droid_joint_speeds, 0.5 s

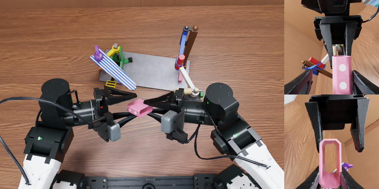R joints 30 55 42 -3 -49 -58, 202 9 299, 19 96 -19, 71 0 71, 24. L joints -12 52 47 -20 65 71, 200 53 318, 18 -97 -17, -68 0 -73, 51. Camera 27 32 912, 33 -1 -95, -2 -100 0

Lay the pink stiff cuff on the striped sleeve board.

[0.01, 0.00, 0.00, 0.00, -0.01, 0.00, 1.00, 0.00, -0.02, -0.02, 0.01, 0.00, -0.01, 0.45]
